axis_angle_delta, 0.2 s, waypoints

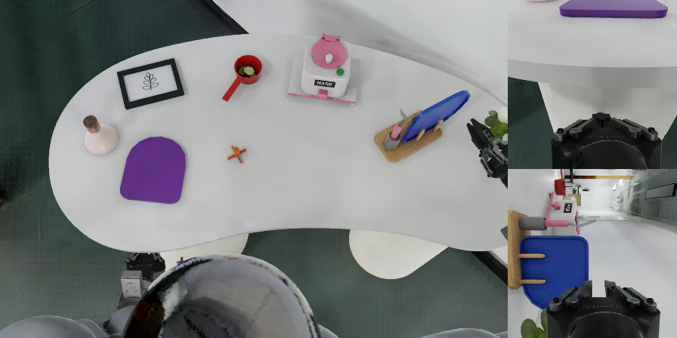R 528 -462 173, 85 53 1, -1 0 100, 19. L 343 252 -133, 84 4 -54, 5 -100 0, 0. Camera 2 -20 1143, 39 2 -92, 4 -100 0

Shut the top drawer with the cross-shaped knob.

right position: 0.0 0.0 0.0; rotation: 0.36 -0.75 -0.55 0.1; gripper: 2.0
left position: 1.1 0.1 0.3; rotation: -0.25 -0.92 0.29 0.5
